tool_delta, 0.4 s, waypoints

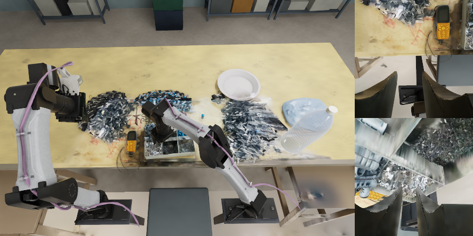R -113 829 370, -7 100 -5, 65 1 -76, 18. L -369 578 361, 1 89 46, 100 0 -2, 35. Camera 895, -2 85 53, 100 2 0

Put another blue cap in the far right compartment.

R521524474502502488500 L500500500500500500501
